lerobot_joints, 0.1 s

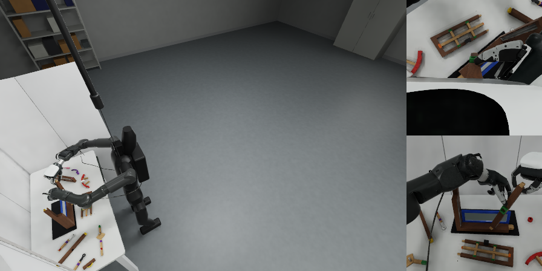R joints -60 -49 40 -10 -20 8 39, 511 -116 285, -1 38 -92, 64 72 29, 24, tips -59 130 173, -53 177 166, -41 122 106, -58 127 97, -85 124 93. L joints -81 17 -66 37 -18 17 -41, 517 -81 210, -50 -35 -80, 78 -58 -23, 19, tips -6 133 184, -6 172 179, 5 124 115, 24 130 113, 45 130 116. Camera -29 1224 1692, -37 -59 -72, -84 53 0
{"right_j1.pos": -60.3, "right_j2.pos": -49.1, "right_j3.pos": 40.1, "right_j4.pos": -10.4, "right_j5.pos": -20.5, "right_j6.pos": 8.1, "right_j7.pos": 39.4, "right_grip.pos": 25, "right_thumb_x.pos": -58.8, "right_thumb_y.pos": 130.2, "right_thumb_z.pos": 172.7, "right_index_x.pos": -53.5, "right_index_y.pos": 176.9, "right_index_z.pos": 166.0, "right_middle_x.pos": -40.7, "right_middle_y.pos": 121.9, "right_middle_z.pos": 105.7, "right_ring_x.pos": -58.5, "right_ring_y.pos": 127.2, "right_ring_z.pos": 97.2, "right_little_x.pos": -85.2, "right_little_y.pos": 123.8, "right_little_z.pos": 92.6, "left_j1.pos": -81.3, "left_j2.pos": 17.2, "left_j3.pos": -65.9, "left_j4.pos": 37.4, "left_j5.pos": -17.8, "left_j6.pos": 17.0, "left_j7.pos": -41.3, "left_grip.pos": 20, "left_thumb_x.pos": -6.0, "left_thumb_y.pos": 132.9, "left_thumb_z.pos": 183.6, "left_index_x.pos": -5.7, "left_index_y.pos": 172.5, "left_index_z.pos": 179.2, "left_middle_x.pos": 4.7, "left_middle_y.pos": 123.7, "left_middle_z.pos": 114.6, "left_ring_x.pos": 23.5, "left_ring_y.pos": 129.6, "left_ring_z.pos": 112.7, "left_little_x.pos": 44.6, "left_little_y.pos": 130.3, "left_little_z.pos": 116.5}

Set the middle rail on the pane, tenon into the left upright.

{"right_j1.pos": -60.4, "right_j2.pos": -49.2, "right_j3.pos": 40.2, "right_j4.pos": -10.4, "right_j5.pos": -20.4, "right_j6.pos": 8.1, "right_j7.pos": 39.2, "right_grip.pos": 0, "right_thumb_x.pos": -58.8, "right_thumb_y.pos": 130.2, "right_thumb_z.pos": 172.7, "right_index_x.pos": -53.5, "right_index_y.pos": 176.9, "right_index_z.pos": 166.0, "right_middle_x.pos": -40.7, "right_middle_y.pos": 121.9, "right_middle_z.pos": 105.7, "right_ring_x.pos": -58.5, "right_ring_y.pos": 127.2, "right_ring_z.pos": 97.2, "right_little_x.pos": -85.2, "right_little_y.pos": 123.8, "right_little_z.pos": 92.6, "left_j1.pos": -81.4, "left_j2.pos": 17.0, "left_j3.pos": -65.9, "left_j4.pos": 38.3, "left_j5.pos": -17.9, "left_j6.pos": 16.6, "left_j7.pos": -41.8, "left_grip.pos": 25, "left_thumb_x.pos": -6.0, "left_thumb_y.pos": 132.6, "left_thumb_z.pos": 183.7, "left_index_x.pos": -5.8, "left_index_y.pos": 172.0, "left_index_z.pos": 179.1, "left_middle_x.pos": 4.7, "left_middle_y.pos": 123.7, "left_middle_z.pos": 114.6, "left_ring_x.pos": 23.5, "left_ring_y.pos": 129.6, "left_ring_z.pos": 112.7, "left_little_x.pos": 44.6, "left_little_y.pos": 130.3, "left_little_z.pos": 116.5}
